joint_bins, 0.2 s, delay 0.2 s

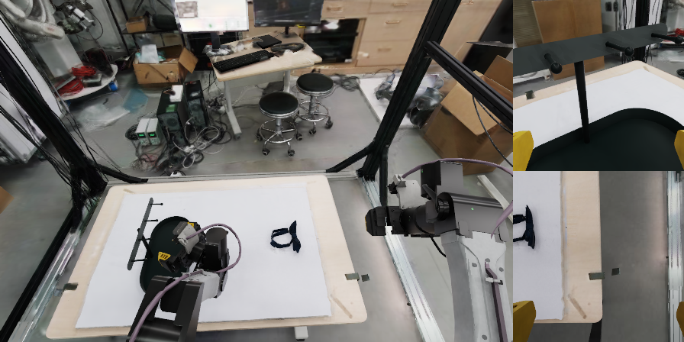R joints -13 77 97 -84 -6 -10, 277 -275 330, 46 1 -89, -2 -100 -2, 94. L joints -11 94 30 42 -72 -17, 340 328 170, 46 88 -11, 88 -47 -6, 93. Camera -41 56 894, 67 0 -74, -3 -100 -3

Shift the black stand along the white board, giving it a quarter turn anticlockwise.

128 128 128 128 128 128 255 128 128 128 128 128 128 255
